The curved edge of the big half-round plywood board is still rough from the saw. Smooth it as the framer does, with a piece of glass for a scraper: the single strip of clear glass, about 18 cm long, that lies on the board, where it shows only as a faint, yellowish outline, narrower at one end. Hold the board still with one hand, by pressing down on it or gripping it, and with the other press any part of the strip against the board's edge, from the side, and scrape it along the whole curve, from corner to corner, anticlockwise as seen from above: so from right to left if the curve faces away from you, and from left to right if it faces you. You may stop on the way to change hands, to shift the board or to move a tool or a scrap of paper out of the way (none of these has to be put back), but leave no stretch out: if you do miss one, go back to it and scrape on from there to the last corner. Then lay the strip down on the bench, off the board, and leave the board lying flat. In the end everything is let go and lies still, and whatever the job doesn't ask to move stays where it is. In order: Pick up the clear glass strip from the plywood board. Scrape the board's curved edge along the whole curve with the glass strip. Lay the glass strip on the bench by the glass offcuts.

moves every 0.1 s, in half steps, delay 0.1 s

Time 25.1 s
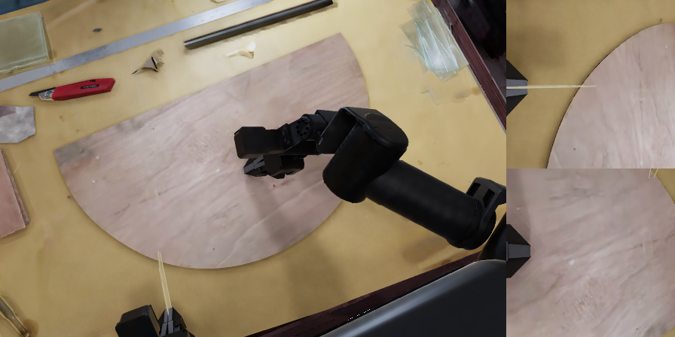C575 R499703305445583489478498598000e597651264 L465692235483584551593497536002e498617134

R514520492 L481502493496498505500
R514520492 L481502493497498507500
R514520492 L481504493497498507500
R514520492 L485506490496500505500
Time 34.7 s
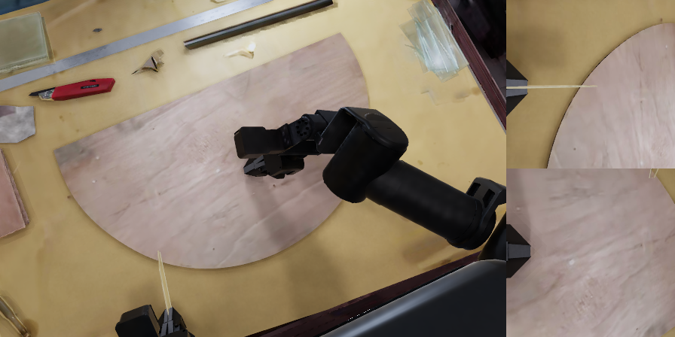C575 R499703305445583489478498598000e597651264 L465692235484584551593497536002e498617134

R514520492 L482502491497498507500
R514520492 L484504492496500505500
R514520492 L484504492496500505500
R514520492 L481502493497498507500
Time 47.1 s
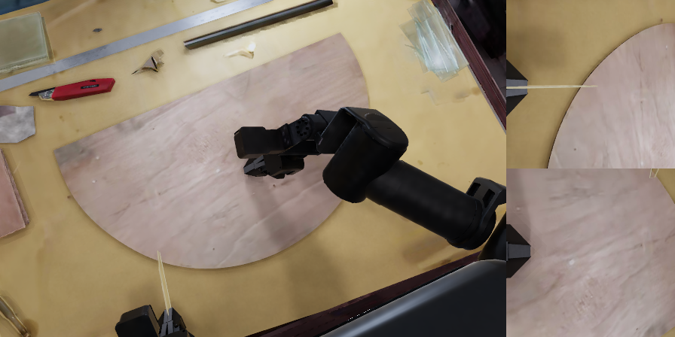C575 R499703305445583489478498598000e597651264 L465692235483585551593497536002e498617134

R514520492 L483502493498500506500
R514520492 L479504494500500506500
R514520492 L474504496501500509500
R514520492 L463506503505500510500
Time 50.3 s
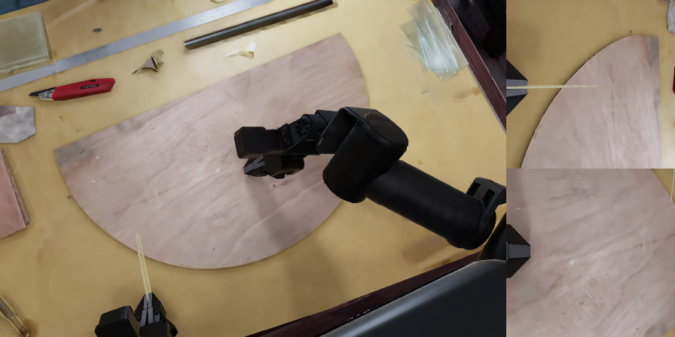C575 R499703305445583489478498598000e597651264 L455692242479575563594497534002e484617132

R514520492 L483500493498500506500
R514520492 L483502493498498506500
R514520492 L483502493498498506500
R514520492 L483502493498498506500
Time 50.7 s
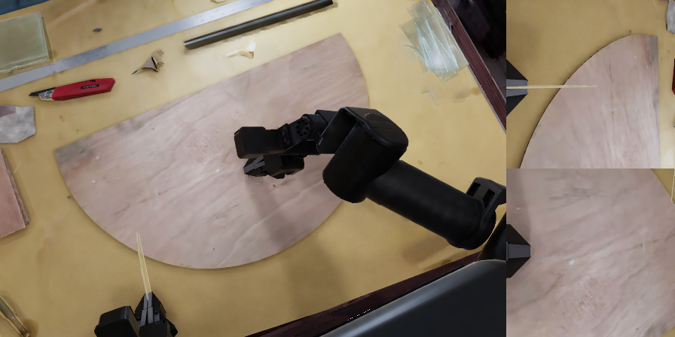C575 R499703305445583489478498598000e597651264 L455692242480575563594497534002e484617132

R514520492 L484502492498498506500
R514520492 L484504492497498507500
R514520492 L484504492495500507500
R514520492 L486504492496500505500
R514520492 L484500496498500506500
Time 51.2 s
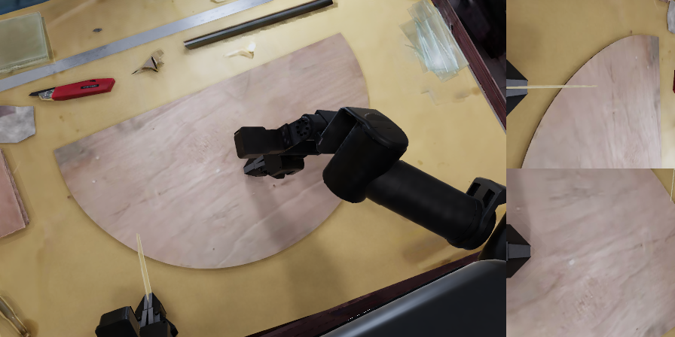C575 R499703305445583489478498598000e597651264 L455692242480575563594497534002e484616132

R514520492 L483500495498498506500
R514520492 L483500495498498506500
R514520492 L483502495497498507500
R514520492 L483502495497498507500
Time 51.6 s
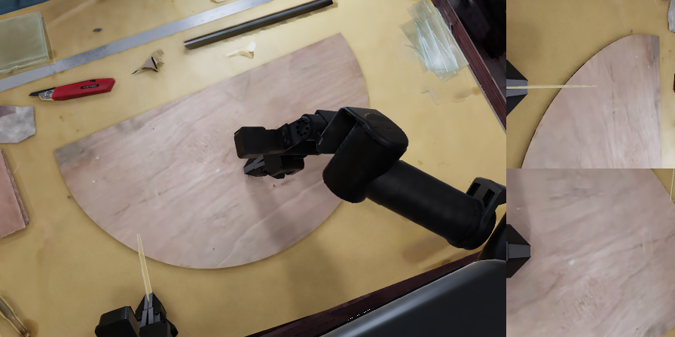C575 R499703305445583489478498598000e597651264 L455692242480575563594497534002e484616132

R514520492 L484502496498500506500
R514520492 L483500493498500506500
R514520492 L483500493498498506500
R514520492 L483502493498498506500
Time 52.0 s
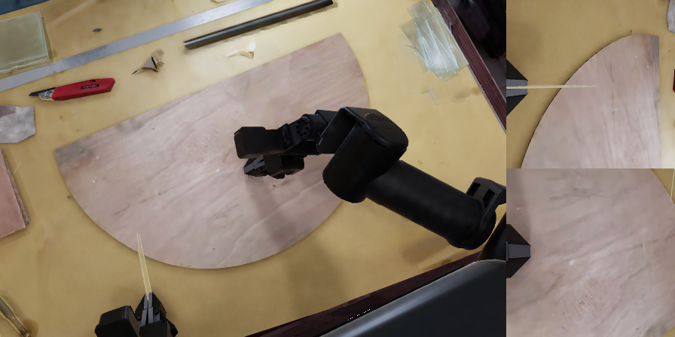C575 R499703305445583489478498598000e597651264 L455692242480575563594497534002e484617132

R514520492 L483502493498498506500
R514520492 L485502494498498506500
R514520492 L483502493497500507500
R514520492 L472504500497500507500
R514520492 L459504506498502506500
R514520492 L429500522496504505500e441534518
R514520492 L404500531495506507500e422546530
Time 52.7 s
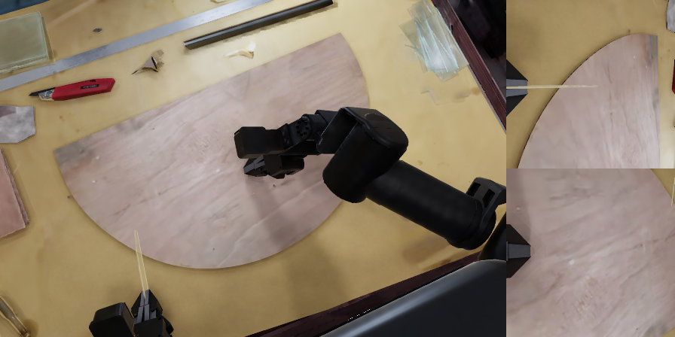C575 R499703305445583489478498598000e597651264 L453693244482576563594495532002e481619133

R514520492 L384494543498508512500
R514520492 L384496545496508509500
R514520492 L387494548496506509500
R514520492 L390492551498506510500
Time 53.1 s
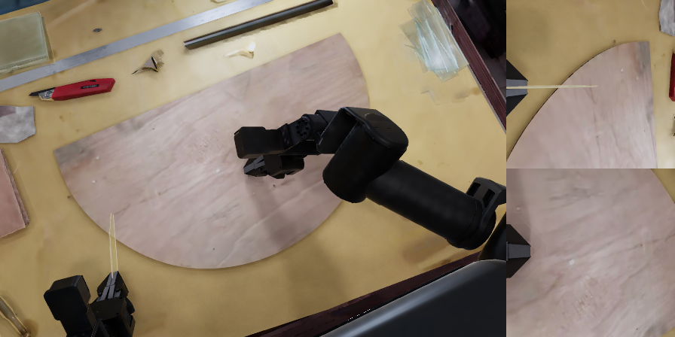C575 R499703305445583489478498598000e597651264 L436693252487577563597496525002e466629141

R514520492 L416494538499504508500
R514520492 L435494524499500508500
R514520492 L462498509498498506500
R514520492 L471498502498498506500
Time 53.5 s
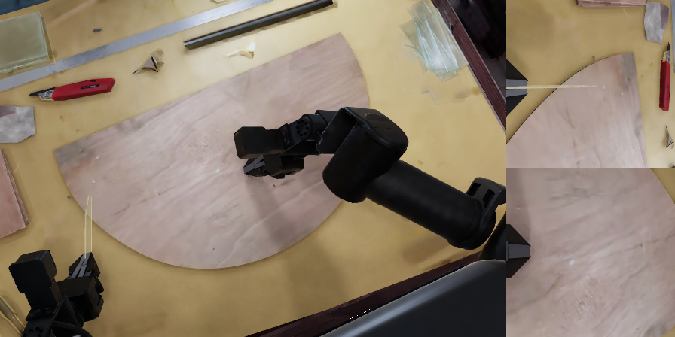C575 R499703305445583489478498598000e597651264 L425692259488577563598497522002e456633148

R514520492 L478500496498498506500
R514520492 L478498496497496507500
R514520492 L478498496497496507500
R514520492 L480498496500498506500
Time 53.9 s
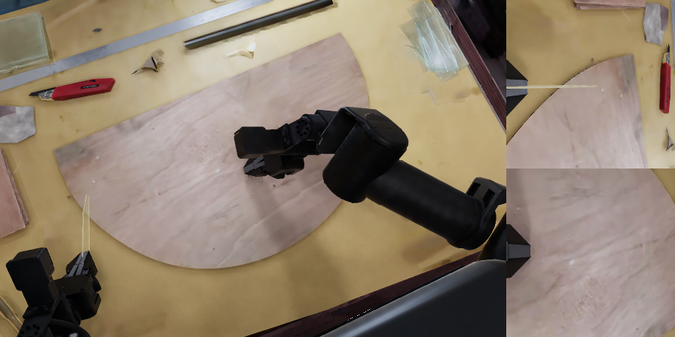C575 R499703305445583489478498598000e597651264 L424692260488577562598498522002e455634149

R514520492 L483498495
R514520492 L481500493498496506500
R514520492 L479500494498496506500
R514520492 L481500495498498506500
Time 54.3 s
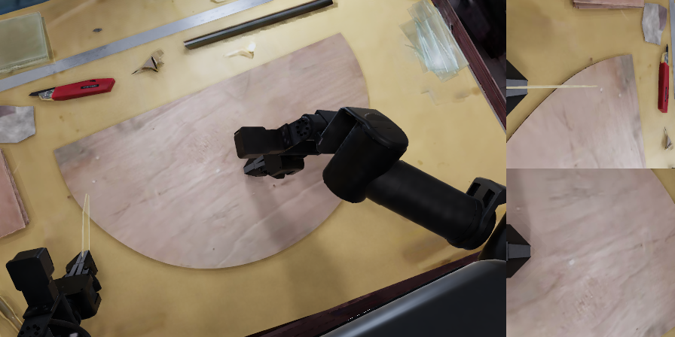C575 R499703305445583489478498598000e597651264 L424692260488577563598497522002e455634149

R514520492 L481498495498498506500
R514520492 L478498496498498506500
R514520492 L478498496498496506500
R514520492 L478498496497496507500
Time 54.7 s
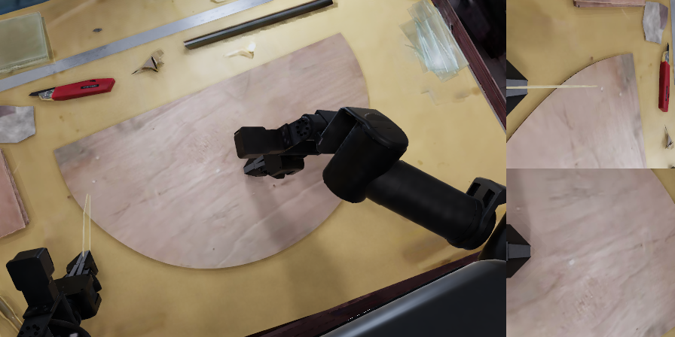C575 R499703305445583489478498598000e597651264 L425692260489577563598497521002e455634149

R514520492 L478498496500496506500
R514520492 L480498496500498506500
R514520492 L481500493498498506500
R514520492 L480502492498498506500
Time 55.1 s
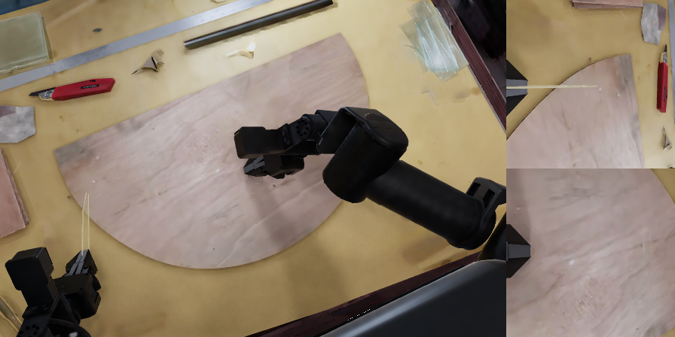C575 R499703305445583489478498598000e597651264 L424692260488577563598497522002e455634149

R514520492 L480502492497498507500
R514520492 L479500494497496507500
R514520492 L481500495498496506500
R514520492 L481498495498498506500
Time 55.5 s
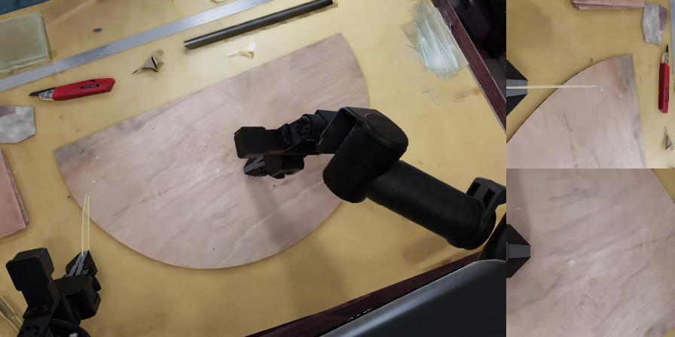C575 R499703305445583489478498598000e597651264 L424692260488577563598497522002e455634149

R514520492 L481498495498498506500
R514520492 L480498496498496506500
R514520492 L480498496498496506500
R514520492 L480498496500498506500
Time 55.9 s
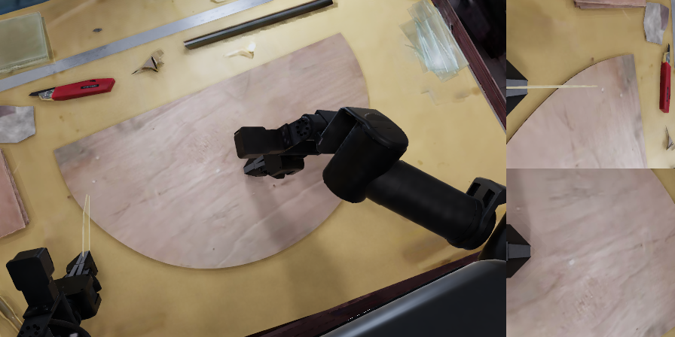C575 R499703305445583489478498598000e597651264 L425692260488577563598497522002e455634149

R514520492 L481498495500498506500
R514520492 L480500492497498507500
R514520492 L479500494497496507500
R514520492 L479500494498496506500
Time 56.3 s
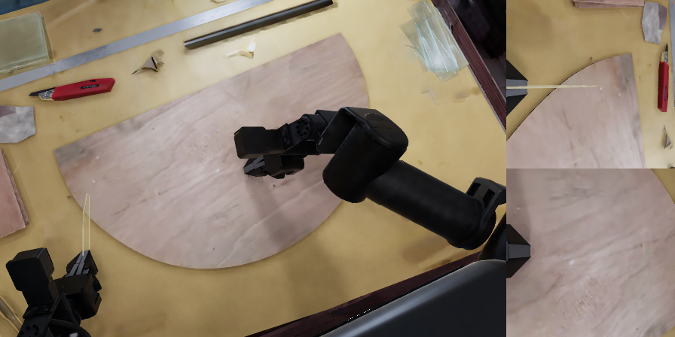C575 R499703305445583489478498598000e597651264 L425692260488577563598497521002e455634149

R514520492 L481498495498498506500
R514520492 L480498496498498506500
R514520492 L478498496498498506500
R514520492 L478498496498496506500
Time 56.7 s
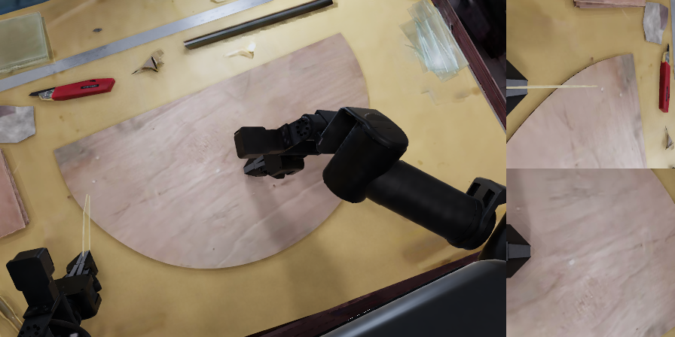C575 R499703305445583489478498598000e597651264 L425692260489577563598497521002e455634149

R514520492 L478498496497496507500
R514520492 L480498496500496506500
R514520492 L480498496500498506500
R514520492 L481500493498498506500
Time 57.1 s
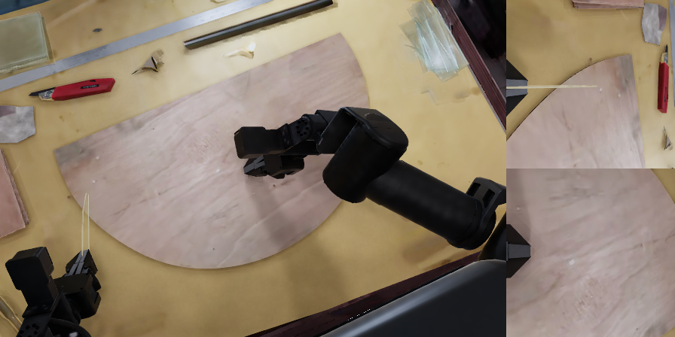C575 R499703305445583489478498598000e597651264 L424692260488577563598497522002e455634149

R514520492 L480502492498498506500
R514520492 L479500494498498506500
R514520492 L479500494497496507500
R514520492 L479500494497496507500
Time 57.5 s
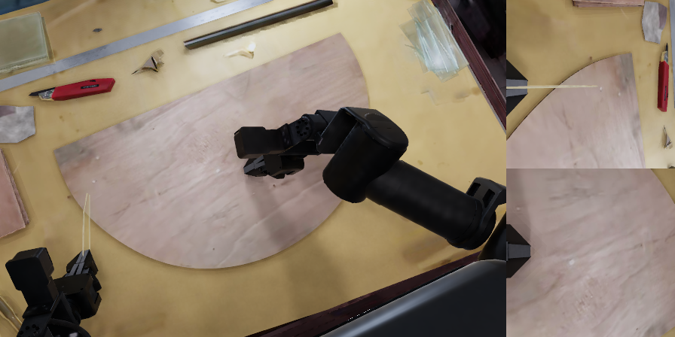C575 R499703305445583489478498598000e597651264 L425692260489577563598497521002e455634149

R514520492 L481498495498498506500
R514520492 L481498495498498506500
R514520492 L478498496498496506500
R514520492 L478498496500496506500
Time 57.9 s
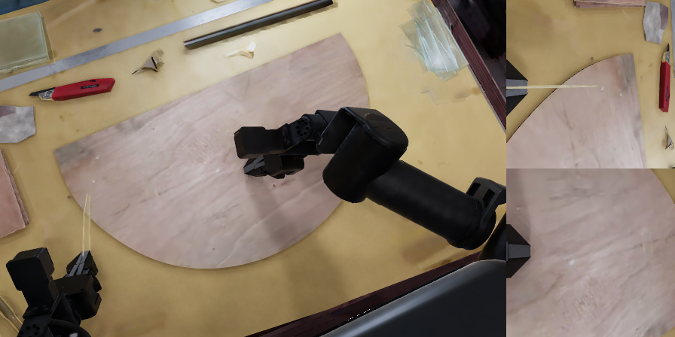C575 R499703305445583489478498598000e597651264 L425692260489577563598497521002e455634149

R514520492 L478498496499498508500
R514520492 L479500494497498507500
R514520492 L481500493498498506500
R514520492 L481500495498496506500
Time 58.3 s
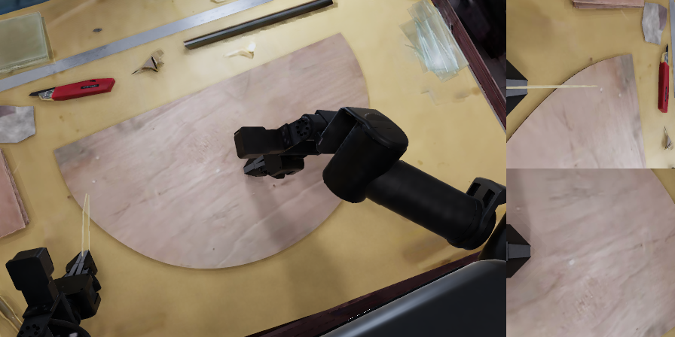C575 R499703305445583489478498598000e597651264 L424692260488577563598497521002e455634149

R514520492 L479500494498496506500
R514520492 L481498495498498506500
R514520492 L480498496498498506500
R514520492 L478498496498496506500
